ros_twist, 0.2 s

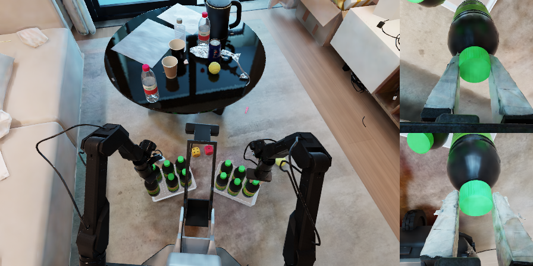R 307 -260 276, -7 1 -100, -9 -100 0, 30. L 300 246 241, -2 -2 -100, -64 -77 3, 30. Camera -80 -4 1309, 53 2 -85, 6 -100 2

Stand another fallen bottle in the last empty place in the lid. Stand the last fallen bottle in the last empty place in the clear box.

right_twist: {linear: {x: -0.007, y: 0.003, z: -0.151}, angular: {x: 0.00, y: 0.01, z: 0.03}}
right_gripper: {position: 0.019}
left_twist: {linear: {x: 0.019, y: -0.063, z: -0.083}, angular: {x: 0.00, y: -0.10, z: -0.48}}
left_gripper: {position: 0.019}
